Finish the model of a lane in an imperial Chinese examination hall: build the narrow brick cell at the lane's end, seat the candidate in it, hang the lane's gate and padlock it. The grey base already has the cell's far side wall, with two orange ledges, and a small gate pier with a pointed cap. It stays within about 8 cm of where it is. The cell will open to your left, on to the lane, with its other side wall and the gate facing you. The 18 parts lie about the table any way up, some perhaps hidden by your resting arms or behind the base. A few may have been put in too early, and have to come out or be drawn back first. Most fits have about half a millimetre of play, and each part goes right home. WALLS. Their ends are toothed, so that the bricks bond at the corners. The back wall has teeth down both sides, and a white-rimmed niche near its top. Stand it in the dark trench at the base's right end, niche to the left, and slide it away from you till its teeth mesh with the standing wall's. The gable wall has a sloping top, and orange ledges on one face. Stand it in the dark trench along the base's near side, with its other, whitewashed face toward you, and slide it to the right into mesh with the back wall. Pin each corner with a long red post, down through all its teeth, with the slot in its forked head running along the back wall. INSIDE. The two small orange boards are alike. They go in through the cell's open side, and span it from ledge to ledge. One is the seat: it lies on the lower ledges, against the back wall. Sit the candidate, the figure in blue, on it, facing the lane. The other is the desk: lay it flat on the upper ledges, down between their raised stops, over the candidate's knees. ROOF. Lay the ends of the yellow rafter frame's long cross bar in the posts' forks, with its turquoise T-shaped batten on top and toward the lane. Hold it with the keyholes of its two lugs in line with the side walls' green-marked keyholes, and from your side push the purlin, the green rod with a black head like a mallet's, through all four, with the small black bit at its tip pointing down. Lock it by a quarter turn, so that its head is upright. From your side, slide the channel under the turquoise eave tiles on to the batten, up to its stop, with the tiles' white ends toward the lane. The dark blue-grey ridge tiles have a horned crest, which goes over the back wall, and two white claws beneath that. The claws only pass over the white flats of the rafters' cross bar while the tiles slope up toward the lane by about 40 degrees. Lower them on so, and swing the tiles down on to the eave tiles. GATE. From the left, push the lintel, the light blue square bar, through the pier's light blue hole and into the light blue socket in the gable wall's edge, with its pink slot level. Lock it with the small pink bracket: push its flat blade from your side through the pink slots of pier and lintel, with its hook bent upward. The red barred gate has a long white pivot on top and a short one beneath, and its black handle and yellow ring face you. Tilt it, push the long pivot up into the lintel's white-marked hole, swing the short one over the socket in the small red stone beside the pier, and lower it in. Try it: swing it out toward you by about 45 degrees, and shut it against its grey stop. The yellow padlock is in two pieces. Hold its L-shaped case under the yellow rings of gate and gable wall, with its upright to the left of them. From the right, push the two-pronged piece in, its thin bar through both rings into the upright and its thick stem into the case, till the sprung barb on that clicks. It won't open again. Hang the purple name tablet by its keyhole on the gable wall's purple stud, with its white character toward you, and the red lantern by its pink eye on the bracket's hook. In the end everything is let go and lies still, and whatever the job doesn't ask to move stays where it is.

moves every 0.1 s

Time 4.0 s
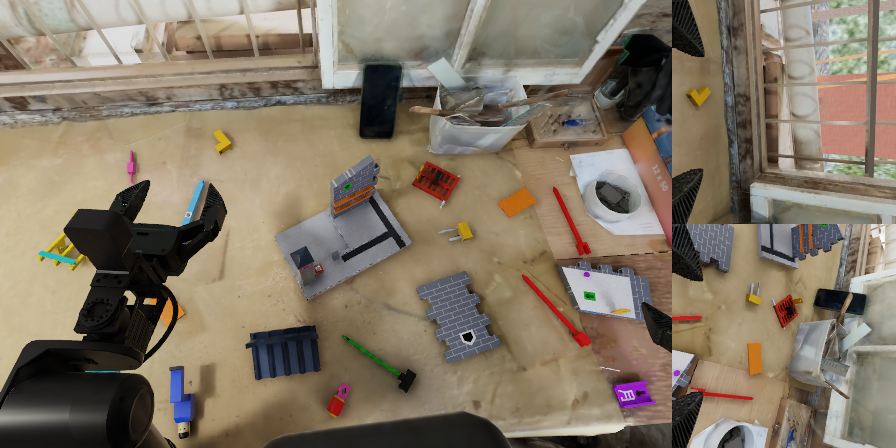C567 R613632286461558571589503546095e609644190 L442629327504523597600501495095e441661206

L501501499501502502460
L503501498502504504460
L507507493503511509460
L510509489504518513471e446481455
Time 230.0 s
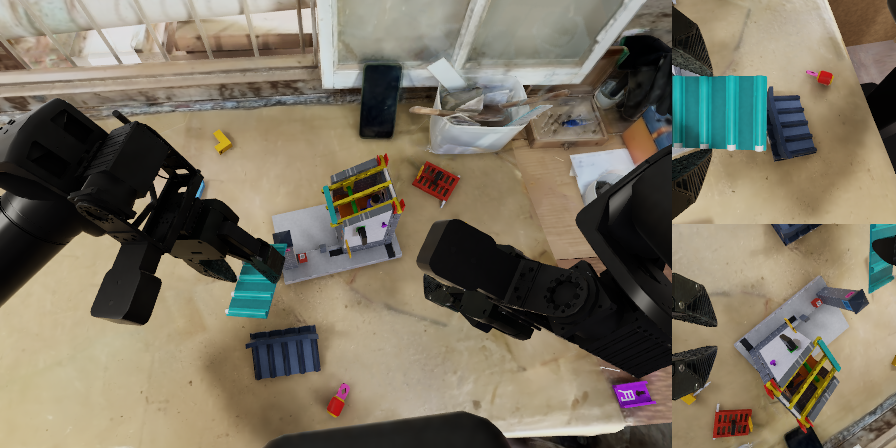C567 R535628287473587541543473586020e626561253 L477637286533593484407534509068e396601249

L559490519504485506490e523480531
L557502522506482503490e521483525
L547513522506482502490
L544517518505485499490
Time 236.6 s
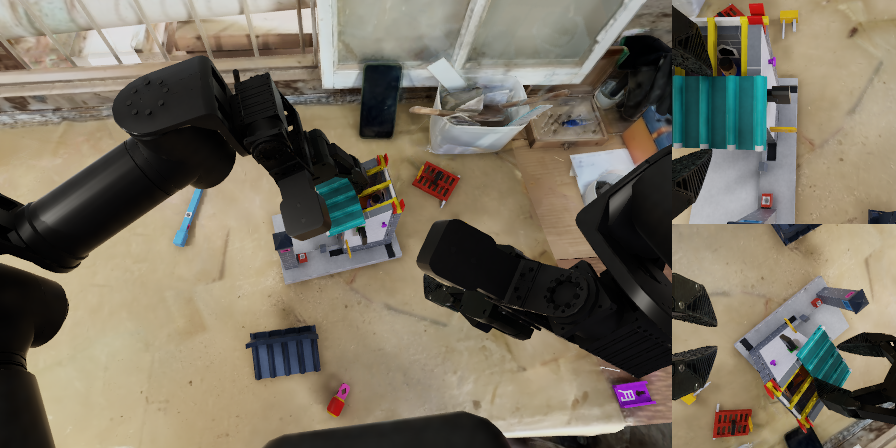C567 R535628287473587541543473586020e626561253 L504646323534594507409534477068e416598268

L501501499
hold
hold
hold
hold
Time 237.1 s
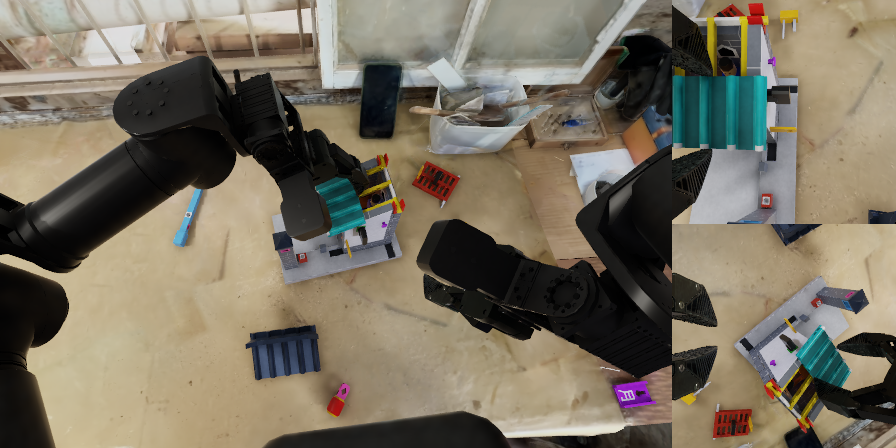C567 R535628287473587541543473586020e626561253 L504646323534594507409534477068e416598268

L500500499499500500514
L500500499499500500512
L500500500500500500510
L501499500500500500505
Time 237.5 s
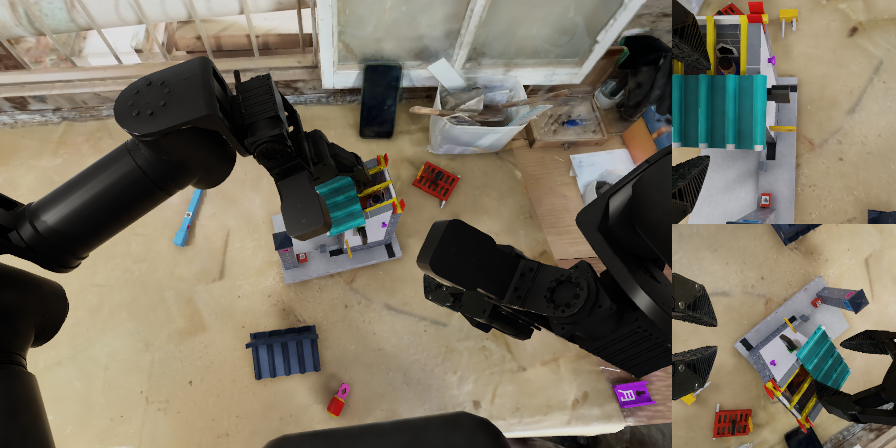C567 R535628287473587541543473586020e626561253 L504646323533594507409534476078e416598268

hold
hold
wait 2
L499496500
L498493499
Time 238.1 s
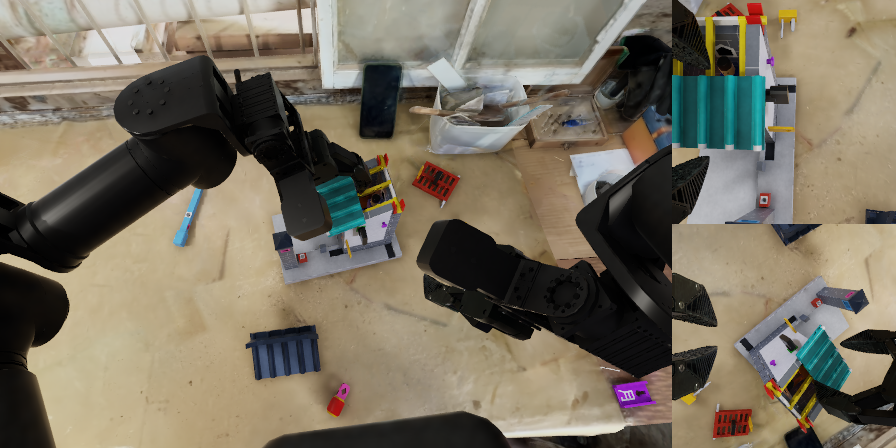C567 R535628287473587541543473586020e626561253 L504645323533594506409534476079e416598268

L496489500
L495487500
L494484500
L493481499
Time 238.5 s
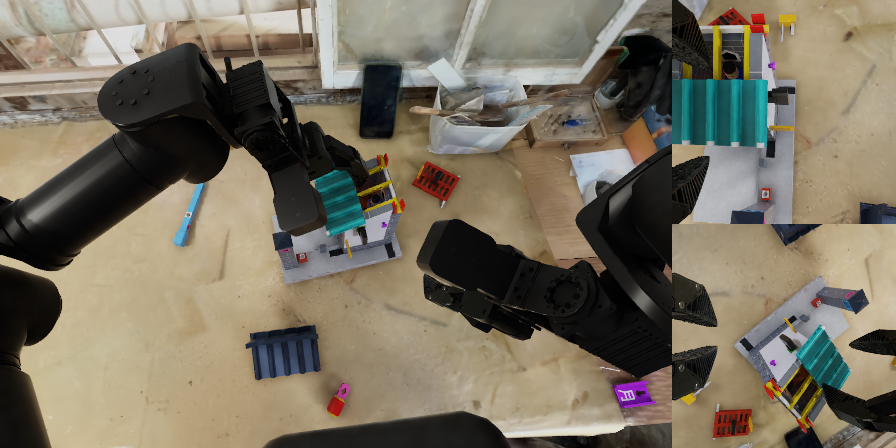C567 R535628287473587541543473586020e626561253 L502640322533594506409534476079e415596268

L494484500
L496489501
L498495501
L498498501
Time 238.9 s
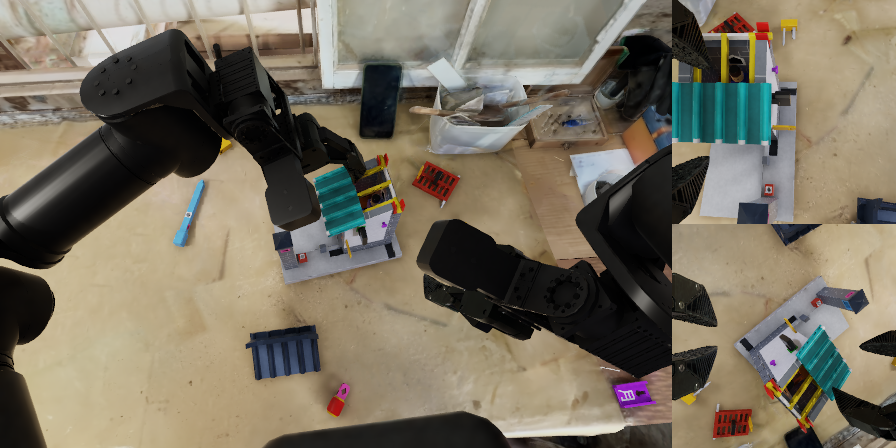C567 R535628287473587541543473586020e626561253 L501637322534594507409534476079e414594267

hold
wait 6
R495502499500498502505 L497499500498500498500
R489504499500497504505 L493499501496499496500
R477508497500492508500 L481496505493497490500
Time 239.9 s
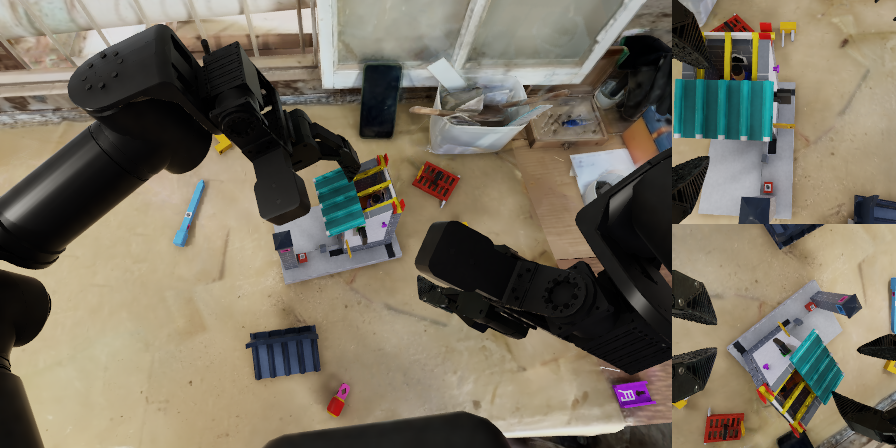C567 R532629287468586540541475588023e627563253 L499635322538592503411538475079e412595266

R468511495500487512500 L473493506490497484500
R472517496502485510500 L465491513490495479500
R478522498505485507500 L464491515491494477500
R472527491506485505500 L468492514494493480500
